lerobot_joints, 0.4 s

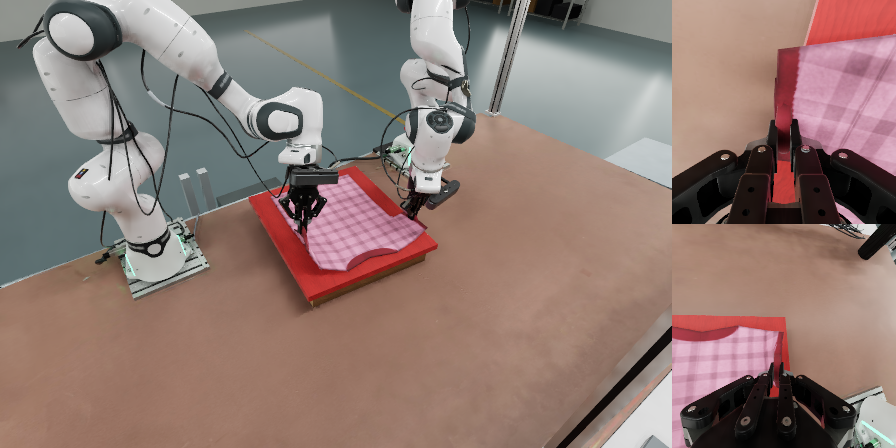R joints 38 -6 27 -142 -27 126 92, 259 -177 185, 33 -28 -90, -20 -95 23, 12. L joints -82 11 37 -137 -17 135 -41, 312 188 99, -14 6 -99, 12 -99 -7, 12. Camera 962 -546 878, -63 43 -65, 56 83 0
{"right_j1.pos": 37.7, "right_j2.pos": -6.4, "right_j3.pos": 27.1, "right_j4.pos": -142.4, "right_j5.pos": -27.4, "right_j6.pos": 126.5, "right_j7.pos": 92.0, "right_grip.pos": 13, "left_j1.pos": -82.0, "left_j2.pos": 11.3, "left_j3.pos": 36.5, "left_j4.pos": -136.6, "left_j5.pos": -17.2, "left_j6.pos": 135.0, "left_j7.pos": -40.5, "left_grip.pos": 13}

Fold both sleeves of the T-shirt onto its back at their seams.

{"right_j1.pos": 41.3, "right_j2.pos": 14.0, "right_j3.pos": 29.4, "right_j4.pos": -122.6, "right_j5.pos": -35.0, "right_j6.pos": 108.8, "right_j7.pos": 91.0, "right_grip.pos": 0, "left_j1.pos": -82.0, "left_j2.pos": 11.3, "left_j3.pos": 36.5, "left_j4.pos": -136.6, "left_j5.pos": -17.2, "left_j6.pos": 135.0, "left_j7.pos": -40.5, "left_grip.pos": 0}
